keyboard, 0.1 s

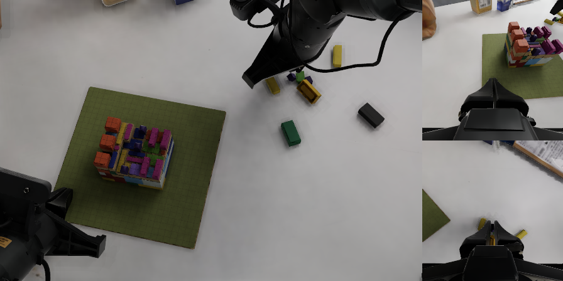R 83 655 402, -11 98 19, 76 -4 65, 6. L -201 674 217, 21 68 70, 96 0 -29, 0. Camera 688, -2 92 40, 100 2 0

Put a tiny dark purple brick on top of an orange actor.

R> a5 r2 s2 i3 j2 x6
